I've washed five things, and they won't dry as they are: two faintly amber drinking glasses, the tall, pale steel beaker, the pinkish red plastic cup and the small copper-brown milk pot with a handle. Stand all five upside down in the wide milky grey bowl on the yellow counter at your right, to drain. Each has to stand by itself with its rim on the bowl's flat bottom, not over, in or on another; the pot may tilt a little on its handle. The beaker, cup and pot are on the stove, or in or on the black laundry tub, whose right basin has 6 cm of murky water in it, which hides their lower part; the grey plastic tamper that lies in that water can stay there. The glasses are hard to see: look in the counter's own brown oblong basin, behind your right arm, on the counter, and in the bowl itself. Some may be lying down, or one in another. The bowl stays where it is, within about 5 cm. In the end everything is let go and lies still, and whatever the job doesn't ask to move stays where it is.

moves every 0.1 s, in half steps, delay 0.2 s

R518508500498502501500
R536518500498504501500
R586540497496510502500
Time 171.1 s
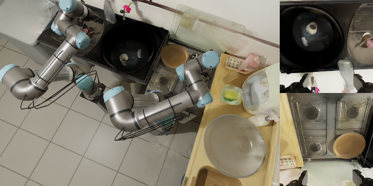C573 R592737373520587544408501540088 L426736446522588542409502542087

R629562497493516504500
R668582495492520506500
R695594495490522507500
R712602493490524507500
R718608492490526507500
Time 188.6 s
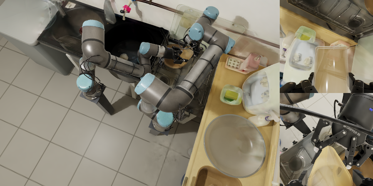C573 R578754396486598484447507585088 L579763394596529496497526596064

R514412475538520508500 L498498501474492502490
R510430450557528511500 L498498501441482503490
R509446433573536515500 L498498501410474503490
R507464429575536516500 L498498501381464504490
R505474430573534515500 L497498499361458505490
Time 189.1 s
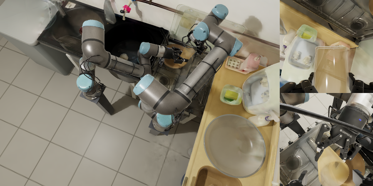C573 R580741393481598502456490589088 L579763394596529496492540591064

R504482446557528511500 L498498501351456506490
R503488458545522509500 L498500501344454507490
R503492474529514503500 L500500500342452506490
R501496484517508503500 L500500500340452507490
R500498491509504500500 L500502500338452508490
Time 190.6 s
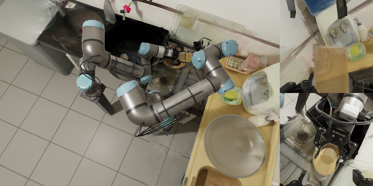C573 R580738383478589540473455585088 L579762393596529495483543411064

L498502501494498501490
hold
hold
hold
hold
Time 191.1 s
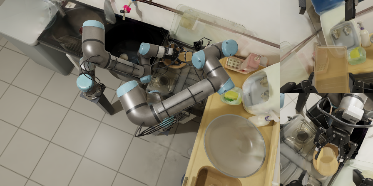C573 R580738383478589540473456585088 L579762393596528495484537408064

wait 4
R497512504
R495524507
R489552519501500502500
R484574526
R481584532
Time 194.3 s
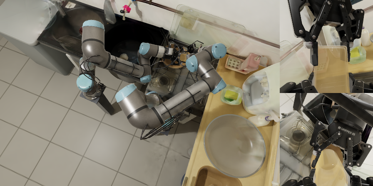C573 R577755390477589540473455585059 L579763393596529495484537408065

R523504470497502499490 L466494504500500500509
R556508429494502496490 L422482506
R583510393491504496490 L386472509
R607514358487504493490 L364466511
R625516336487504491490 L356464513
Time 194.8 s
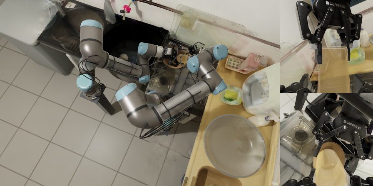C573 R580756385478590538473456586059 L574760393596528495484537408088

R634516322485504492490 L378472511
R639516315485504492490 L399480509
R639516310485506492490 L434488507
R641516310485506492490 L458496506
R643516309483506493490 L478502505
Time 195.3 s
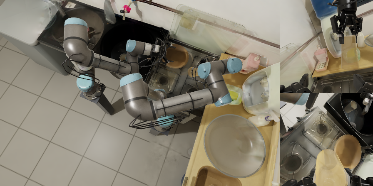C573 R600759360482593532474464590059 L556755394596527495484537409088

R643516309483506493490 L488504504
R643518309483504493490 L494506505
R644518306483504493490 L496506504
R644518306484504490490 L497506504
R645518305484504490490 L499504503
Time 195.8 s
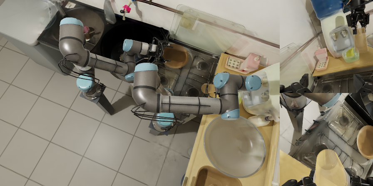C573 R622762332487596524475473593059 L553754394596528495484537409088

R644518306484506490490
R645518308482506491490
R645518308482506491490
R646518307482506491490
R646518307483506493490
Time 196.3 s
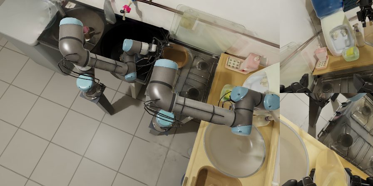C573 R643765304491598516477482596059 L553755394596528495484537408088

R645518305483504493490
R645518305483504493490
R645518305482504491490
R642522311484504490490
R637528318485506492490
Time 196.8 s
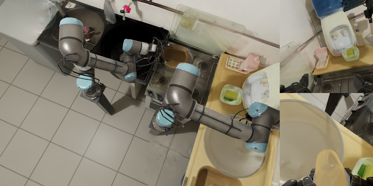C573 R665768275495600508479491597059 L553755394596528495484537408088

R614552348487504493490
R591576375488504495490
R560594416492502497490
R538604447
R519592470
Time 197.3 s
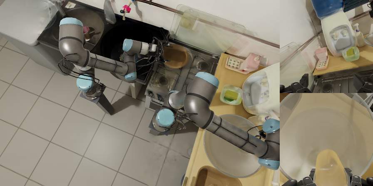C573 R682774254499600502480498598059 L553754394596528495485537408088

R508578485
R503552492
R502532495
R500516496
R500508496
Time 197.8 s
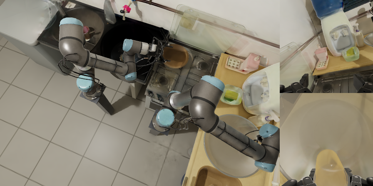C573 R685787249499600500481500598059 L553755394596528495484537408088

R500504496
hold
hold
hold
hold
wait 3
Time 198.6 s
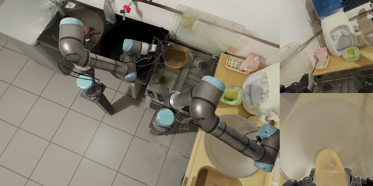C573 R685788249499600500481500598059 L553755394596528495484537408088

R501512502
R503524501
R504546498
R507566496
R505568497
R505564497502500499490
R502548499
R502536499
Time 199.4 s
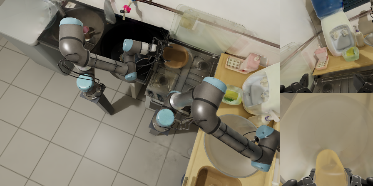C573 R686795248499600500481500598059 L553755394596528495484537408088

R501522502
R501514502
R501508502500500500529
R501504502500500500529
R501502502500500500529
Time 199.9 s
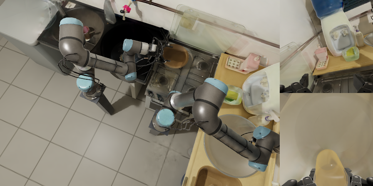C573 R686800248500600500481500598059 L553755394596528495484537408088

R501500502500500500529
R500498500500500500529
R500498500500500500513
R500498500
R500498500
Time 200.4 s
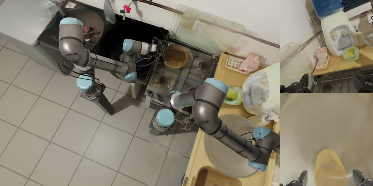C573 R686800248500600500481500598088 L553755394596528495484537408088

R500482500
R500466500
R500422500
R499382498
R479358481501500497500
R461346464503498496500
R424360429508496494500
